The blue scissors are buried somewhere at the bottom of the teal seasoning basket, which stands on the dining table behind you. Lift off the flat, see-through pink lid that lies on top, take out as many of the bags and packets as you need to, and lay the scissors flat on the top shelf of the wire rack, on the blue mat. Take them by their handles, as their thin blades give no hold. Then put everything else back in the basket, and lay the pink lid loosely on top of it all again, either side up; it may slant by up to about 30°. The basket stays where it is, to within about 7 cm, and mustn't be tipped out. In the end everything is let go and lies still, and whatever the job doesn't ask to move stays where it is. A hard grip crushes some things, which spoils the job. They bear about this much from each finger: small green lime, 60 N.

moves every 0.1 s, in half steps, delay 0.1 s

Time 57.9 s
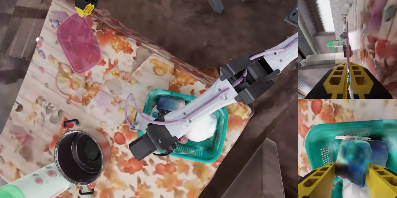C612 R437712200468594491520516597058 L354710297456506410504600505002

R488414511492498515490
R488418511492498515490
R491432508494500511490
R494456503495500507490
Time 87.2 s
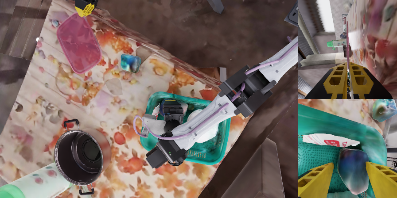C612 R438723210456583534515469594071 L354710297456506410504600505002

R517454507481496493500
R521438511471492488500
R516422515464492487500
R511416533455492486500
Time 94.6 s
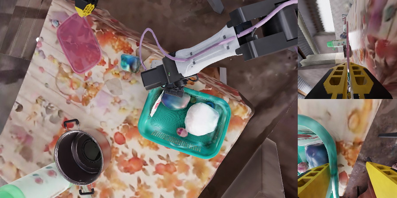C612 R447723241478596484520520596075 L354710297456506410504600505002

R507526499502500493500
R506522500502500493500
R507516502502500493500
R508512503503500495500
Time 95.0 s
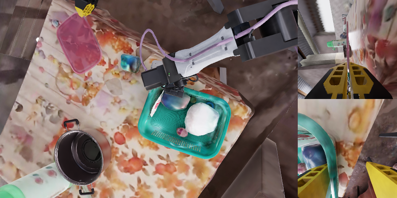C612 R447725240479596484520521596075 L354710297456506410504600505002

R508510503
R507506505
R507504505
R504504504
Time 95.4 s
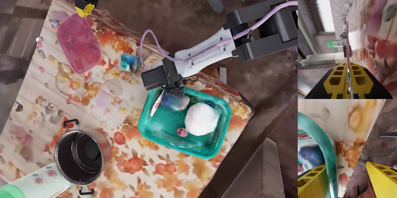C612 R447726240480596483520521596075 L354710297456506410504600505002

R504504504
R504502504
R504504504
R504502504
R503502506
R503502506
R503502506
R504502504
R504502504
R504502504
R504502504
R504502504
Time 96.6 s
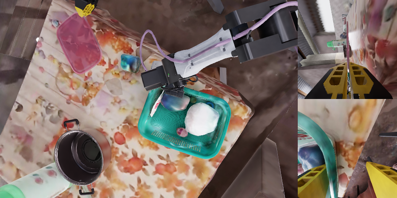C612 R447726240480597484520520596075 L354710297456506410504600505002

R504502504
R504502504
R503502500
R503502497
R501500489
R498500483
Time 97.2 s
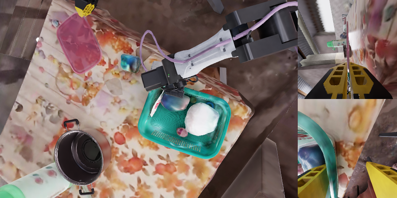C612 R447726240480597485520519596075 L354710297456506410504600505002

R496498474
R491496465
R488492460
R484488452493500504500
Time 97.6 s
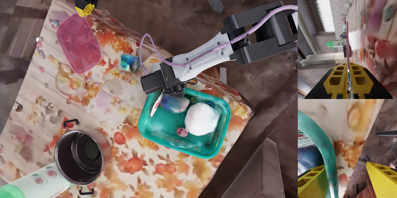C612 R448727239483598489521515597075 L354710297456506410504600505002

R483482454487500506500
R480476454485498508500
R481460464484498509500
R478444469484498512500
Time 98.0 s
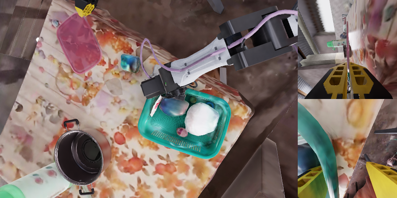C612 R449729238486599493523510597075 L354710297456506410504600505002

R479418473482498513500
R478394479481498515500
R476370473482498516500
R474352465483498520500
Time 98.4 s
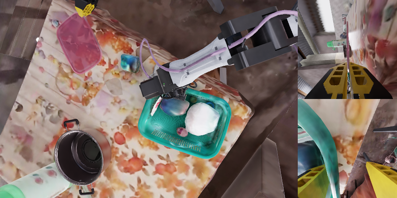C612 R451726239490599494523508597075 L354710297456506410504600505002

R468356440489498526507
R466370423491500529507
R470402395498500531510
R473432380503502530506
